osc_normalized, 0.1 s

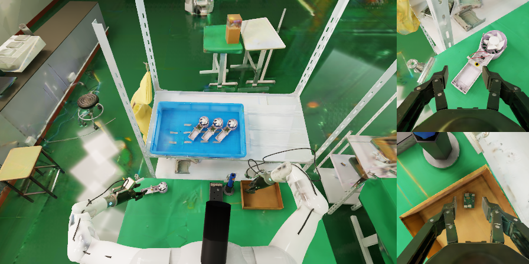R 484 -290 56, 19 29 -94, 83 -56 0, 44. L 483 386 81, 58 -46 -68, -62 -78 0, 59. Camera -78 49 1335, 63 -1 -78, -1 -100 1

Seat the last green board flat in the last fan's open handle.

[0.003, 0.000, -0.004, 0.000, 0.000, 0.000, 0.05, 0.000, -0.004, -0.014, 0.000, 0.000, 0.000, -0.25]
